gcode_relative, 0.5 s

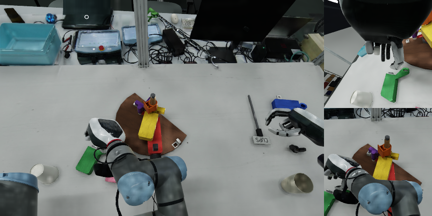R 460 -506 226, 16 97 -19, 95 -21 -24, 38, tips -29 109 192, -30 162 193, -52 159 185, -19 106 114, -62 116 85. L 442 165 146, 1 1 -100, -94 -34 -2, 34, tips -66 -104 177, -64 -158 180, -84 -159 173, -37 -102 119, -79 -117 77. Camera 186 -29 844, 50 -7 -86, -6 -100 5

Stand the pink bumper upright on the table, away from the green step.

T1 G91 G1 X0.0 Y0.0 Z0.0 A0.0 B0.0 C0.0 S40.1
T2 G91 G1 X-118.5 Y-56.3 Z-79.7 A12.7 B5.0 C-28.2 S42.3
